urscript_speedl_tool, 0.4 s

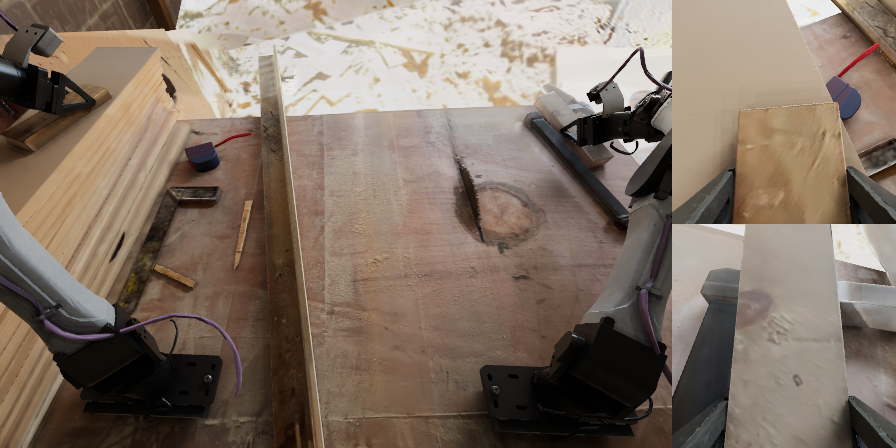R 593 515 665, -21 61 76, 95 -6 32, 55. L -492 321 532, 27 72 64, 92 1 -40, 58. Camera 562, -2 81 59, 100 2 0

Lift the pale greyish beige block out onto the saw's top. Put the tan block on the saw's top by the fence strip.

speedl(in_tool([0.049, -0.006, -0.050, -0.01, 0.00, 0.01]), a=5) # right
rq_move(213) # right
speedl(in_tool([0.034, 0.025, -0.042, -0.01, 0.01, -0.01]), a=5) # left
rq_move(207) # left
